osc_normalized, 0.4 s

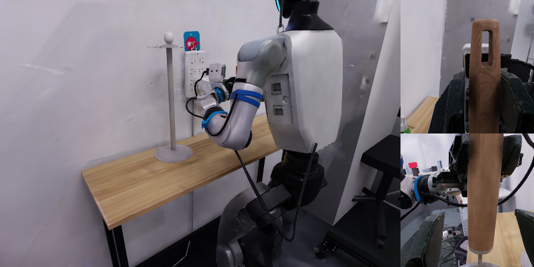R 185 -6 239, -6 98 19, 99 9 -12, 55. L 194 2 290, 13 -94 33, -99 -9 12, 22. Camera -348 575 432, 73 -55 -40, -60 -80 0

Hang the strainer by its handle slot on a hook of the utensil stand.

[0.015, -0.178, -0.047, -0.001, 0.004, -0.172, -0.39, 0.004, 0.193, 0.019, -0.008, -0.024, 0.036, 1.00]
